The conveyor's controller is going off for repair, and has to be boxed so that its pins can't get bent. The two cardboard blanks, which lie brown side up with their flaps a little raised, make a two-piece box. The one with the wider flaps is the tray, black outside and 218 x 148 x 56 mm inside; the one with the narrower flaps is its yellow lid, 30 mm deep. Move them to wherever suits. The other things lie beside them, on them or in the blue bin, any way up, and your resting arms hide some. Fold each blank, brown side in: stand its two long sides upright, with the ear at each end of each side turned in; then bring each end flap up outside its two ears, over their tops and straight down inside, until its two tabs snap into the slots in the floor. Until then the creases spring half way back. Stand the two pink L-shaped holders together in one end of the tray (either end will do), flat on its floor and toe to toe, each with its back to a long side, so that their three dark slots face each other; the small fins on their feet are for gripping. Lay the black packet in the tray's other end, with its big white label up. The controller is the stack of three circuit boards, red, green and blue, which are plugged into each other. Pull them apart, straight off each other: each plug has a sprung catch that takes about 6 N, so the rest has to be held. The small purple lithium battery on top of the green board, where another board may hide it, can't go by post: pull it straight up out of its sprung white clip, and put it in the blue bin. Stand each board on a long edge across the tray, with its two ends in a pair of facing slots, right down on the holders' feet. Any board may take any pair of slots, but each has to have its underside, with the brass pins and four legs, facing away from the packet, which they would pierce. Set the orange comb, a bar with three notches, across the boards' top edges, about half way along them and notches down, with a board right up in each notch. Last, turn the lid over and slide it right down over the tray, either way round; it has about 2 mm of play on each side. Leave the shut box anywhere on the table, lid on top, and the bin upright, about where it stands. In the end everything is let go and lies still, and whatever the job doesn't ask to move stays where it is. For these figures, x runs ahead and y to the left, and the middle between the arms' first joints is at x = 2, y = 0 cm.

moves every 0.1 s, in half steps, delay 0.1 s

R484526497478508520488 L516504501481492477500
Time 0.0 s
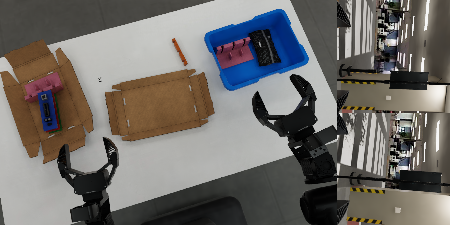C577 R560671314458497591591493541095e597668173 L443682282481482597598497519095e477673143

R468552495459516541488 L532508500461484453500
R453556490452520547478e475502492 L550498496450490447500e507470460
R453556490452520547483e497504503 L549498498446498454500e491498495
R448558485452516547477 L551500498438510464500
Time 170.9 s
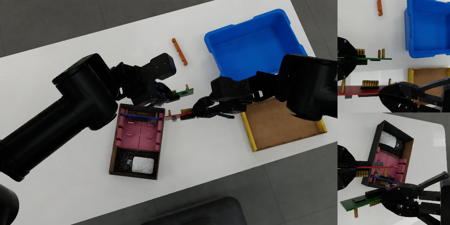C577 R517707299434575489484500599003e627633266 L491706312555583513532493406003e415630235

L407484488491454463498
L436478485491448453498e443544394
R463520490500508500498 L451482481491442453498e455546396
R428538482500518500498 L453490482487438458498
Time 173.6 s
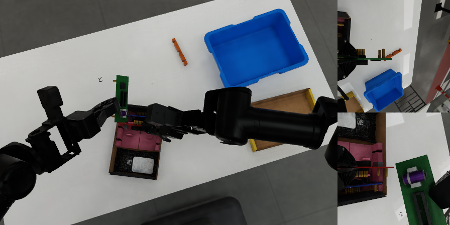C577 R480729293434575509513500599003e596660268 L460701306556555562579442480003e396638194

R497508497
R498510499
R497512497
R496512494
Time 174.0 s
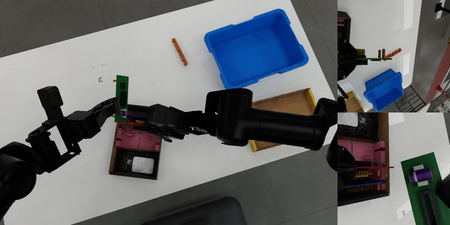C577 R480731294434574510514500599003e597661267 L460701306556555562579442480003e396638194

R496510494
R497510497
R495512496
R497514497
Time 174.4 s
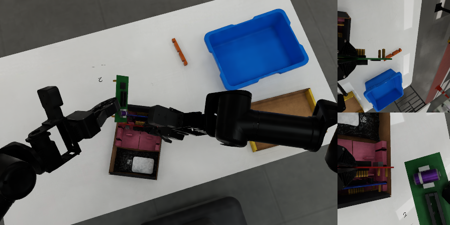C577 R480733293434574509514500599003e596661267 L460701306556555562579442480003e396638194

R499514496
R499514497
R499512497
R497512497
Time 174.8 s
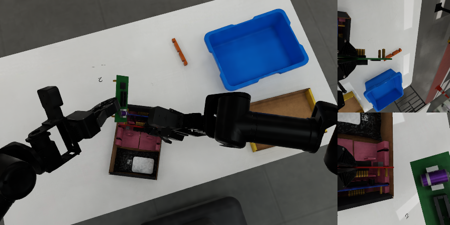C577 R480736293434574509514500599003e596662266 L460701306556555562579442480003e396638194

R497514497
R497514497
R497512497
R497514497
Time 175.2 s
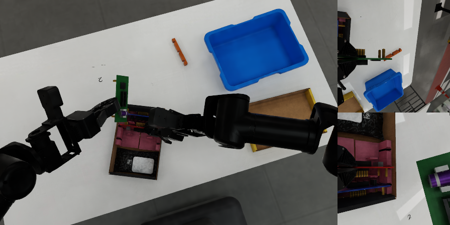C577 R480738293434574509514500599003e595663266 L460701306556555562579442480003e396638194

R497512495
R497512495
R497514497
R497512497
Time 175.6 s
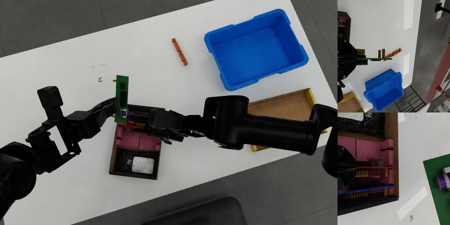C577 R480741293434574510514500599003e595664265 L460701306556555562579442480003e396638194

R497506495
R497502495
R497500497
R497500497
R497500497
R497498497
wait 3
R498498499500500500514
R498498499500500500507
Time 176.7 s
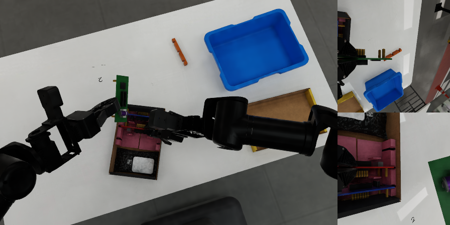C577 R480742293434574509514500599004e594664265 L460701306556555562579442480003e396638194

R498498499500500500505
hold
hold
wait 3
R506464500497502501500
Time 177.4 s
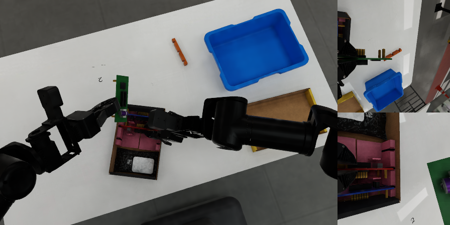C577 R479742293434574509514500599009e595663265 L460701306556555562579442480003e396638194

R511428499
R519414500487520513506
R525420494476538521506
R534438488469546523511
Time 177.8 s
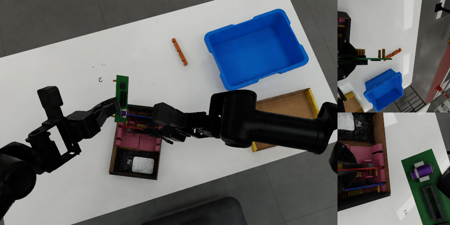C577 R482727291430570511527512595013e602663262 L460701306556555562579442480003e396638194

R527440488468548527508
R516442489468550527511e539530422
R508444490466548526508e522534423
R486436491465548528511
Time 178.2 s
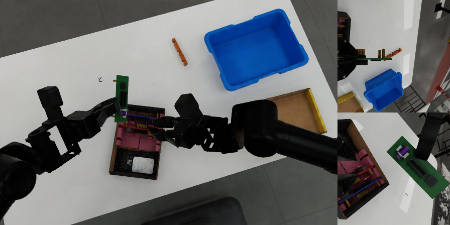C577 R486716290424561521551537578023e610667251 L460701306556555562579442480003e396638194

R479438495468548527508
R470438490468548527510
R470440490466548526507
R465460497465546528507
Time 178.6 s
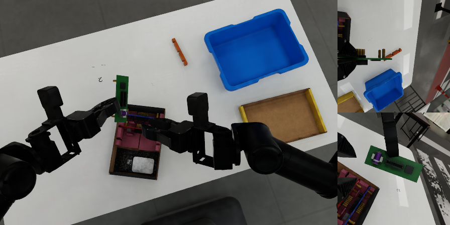C577 R480701289423552537564566540035e605676235 L460701306556555562579442480003e396638194

R464484507468546527500
R482504504480526514500
R495510496492506504500
R504508501
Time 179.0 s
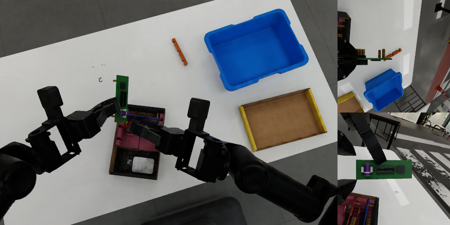C577 R475698289425548545560578518039e597681225 L460701306556555562579442480003e396638194

R502506501
R502506501
R502506501
R502504501
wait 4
R482514511
R468524519
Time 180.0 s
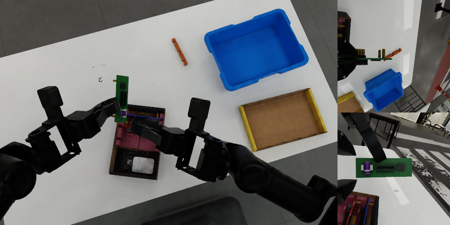C577 R475700291425549545561578517039e596681225 L460701306556555562579442480003e396638194

R464520519
R471516516
R475512513
R480510510e488498523
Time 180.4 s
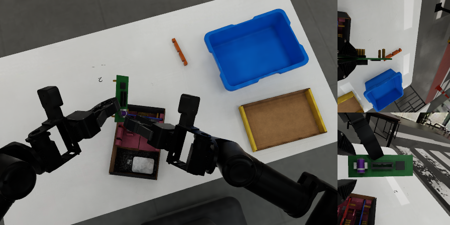C577 R469705294425549545561577517039e591682228 L460701306556555562579442480003e396638194

R482506509e494496525
R490504503
R490504503
R488506504
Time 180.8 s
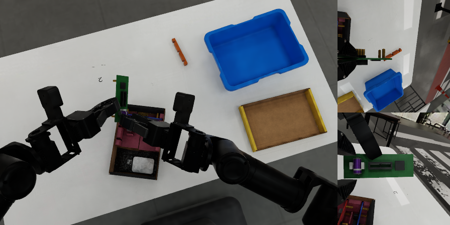C577 R467706295425549545561578517039e589682231 L460701306556555562579442480003e396638194

R485504506
R484504505e493496521
R488500504e499496523
R496500501
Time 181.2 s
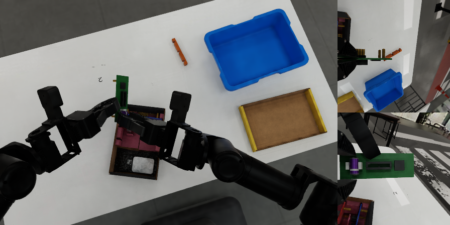C577 R465707297425548545560578517039e588682233 L460701306556555562579442480003e396638194

hold
hold
hold
R498500499500500500474
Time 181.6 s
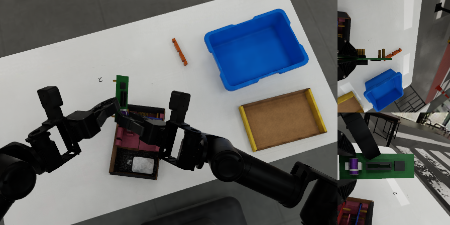C577 R464707297425548545561578517039e588682234 L460701306556555562579442480003e396638194

R500500500500500500474
R500500500500500500480
R500502500500500500487
R500502500500500500487
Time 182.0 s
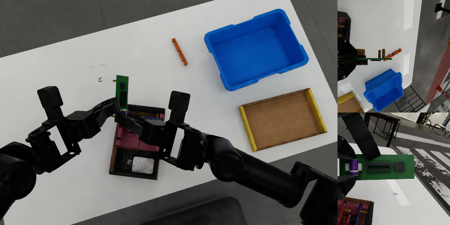C577 R464707296425548545560578518027e588682234 L460701306556555562579442480003e396638194

R500502500500500500487
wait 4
R507496498
R514492496
R521486494
R523484495 L494502500
R535472491 L494502500
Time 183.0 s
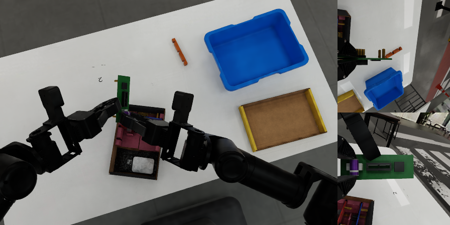C577 R467705296425549545561578517027e591681234 L461701306556555562579442480003e396638194

R544460488 L496502499
R528470493
R508484496
R497492497
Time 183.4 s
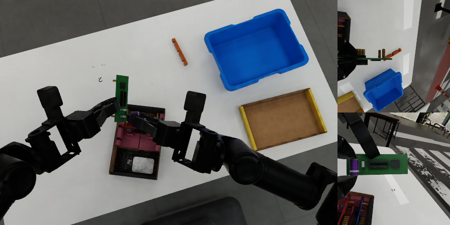C577 R474701295425549545561577517027e597680233 L460701306556555562579442480003e396638194

R499492497
R499494497
R499494497
R498496499
hold
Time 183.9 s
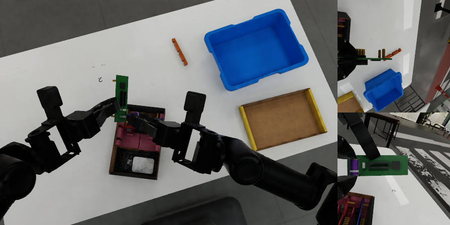C577 R473701294425548545560578517027e600678234 L460701306556555562579442480003e396638194

hold
R543498534508496490490
R589500568516492478490
R615500598520494471490
R609500590520492471490
R607506589518492470490
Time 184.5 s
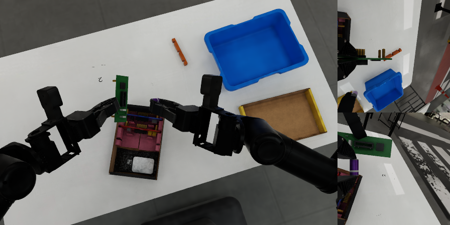C577 R493701309431556546572563530027e610671242 L460701306556555562579442480003e396637193

R609512590517494470490e549450536
R611516590517496470490e538454530 L510502482519524513498
R611520590515496469490 L519504464538548525498
R611528590513498468490 L519514456537558527498
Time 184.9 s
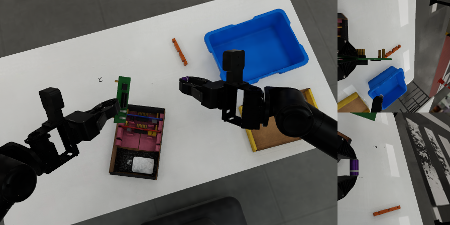C577 R515705325442565549581542540027e619661250 L462701303561552559579454458003e396637193

R609530590511500468490 L519518458531562527498
R606540585508502469490 L513520467526562530498
R605546582508504471490 L516520472525562532498
R603560577505504472490 L515528474520564534498
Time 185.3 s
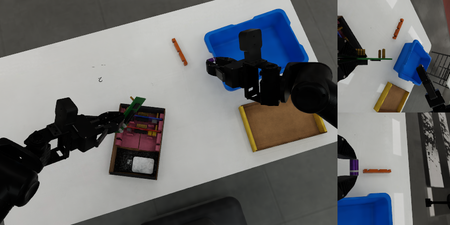C577 R536712342457572554588521542027e622654255 L465706293573557538556483419003e396637195

R601566574505506474490 L515536474513566536498
R595580570502508475490e476512515 L516546478511564537498
R584590562501506479490e466520514 L514556477510564539498e525524557
R559592543500506487490 L515580474504562544498e536532563
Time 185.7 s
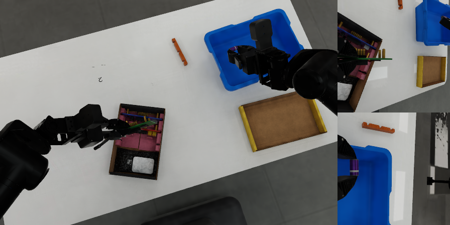C577 R553725355471576558592505540027e620654258 L467715287567573512519499402003e399639204

R546588532499506491490 L517598476500560544498
R521578513 L516560484498534525498
R511562506 L506514500500508506498
R503558499 L496496507
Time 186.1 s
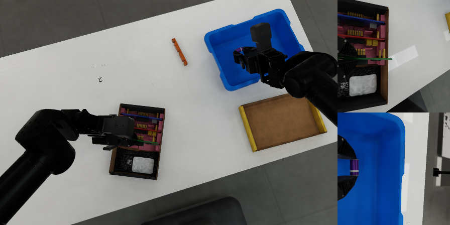C577 R561742361476578558593500537027e613658260 L469729282549587493487499401003e405644214

R501558498 L499498504
R501536498500500500516 L501498504
R501514498501500498516 L501498504
R500502500500500500513
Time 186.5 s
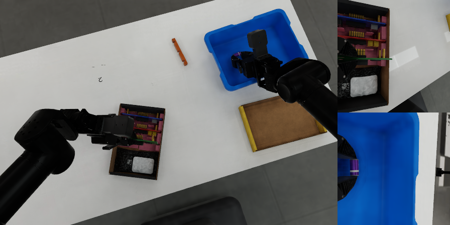C577 R561749361477578559593500537036e609660260 L469729283549587494487500401003e405644214

R499504497500500500506
hold
hold
hold
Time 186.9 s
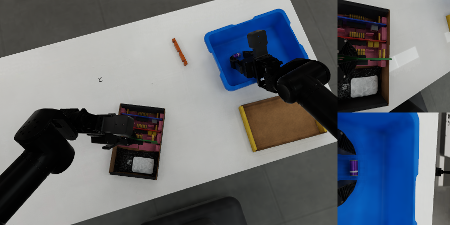C577 R561749361476578559593500537042e611659260 L469729283549587494487500401003e405644214

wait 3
R503458497
R504416493
R502386501
R495388496
R446412497504498501500e500502500
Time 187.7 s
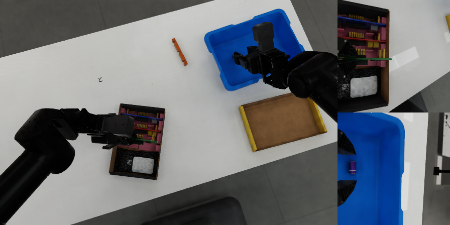C577 R561732359477578558593500537042e615657259 L469729283549587494487500401003e405644214

R402434496508500503500e463528504
R362472489508498507500
R365492492507498504500
R366516490505498504500
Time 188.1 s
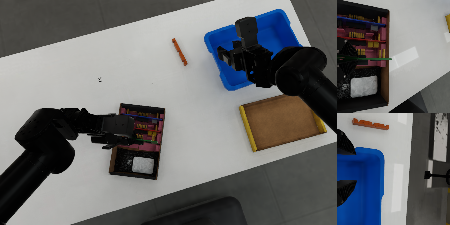C577 R539724358476575562593499537042e607661260 L469729283549587494487500401003e405644214

R371528494507500504500
R389560492506500502500
R399584491506500502500
R448560493e442522491
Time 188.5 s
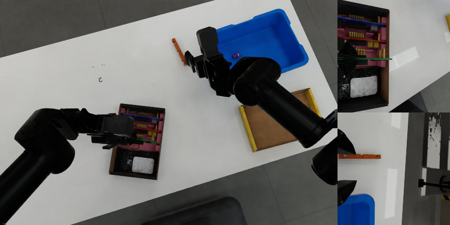C577 R517732358475571566593499537042e592667262 L469729283549587494487500401003e405644214

R485522493
R506498506
hold
hold
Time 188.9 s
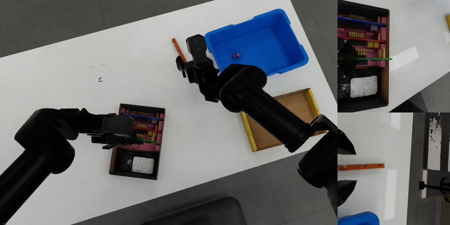C577 R513738357475571566593499537042e586670261 L469729283549587494487500401003e405644214

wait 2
L498506499501502498498
L498512499
L496514499
L501516496
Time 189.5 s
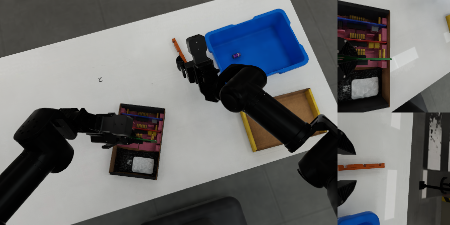C577 R513738357475571566593499537042e586670261 L468730284550587494487501401003e405644214

L501516496
L502516494
L501516496
L501516496
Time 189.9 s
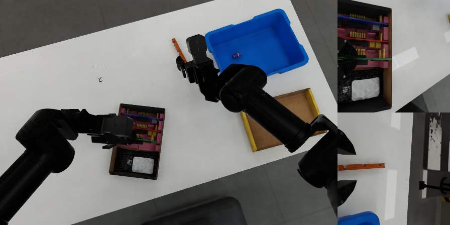C577 R513738357475571566593499537042e586670261 L468733284550587494487501401003e406645215

L502516494
L502516494
L501516496
L501514496
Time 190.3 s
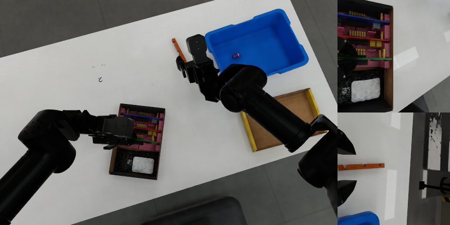C577 R513738357475571566593499537042e586670261 L469735284550587494487501401003e407646215

L501516496
L501518496
L499516496
L499516496
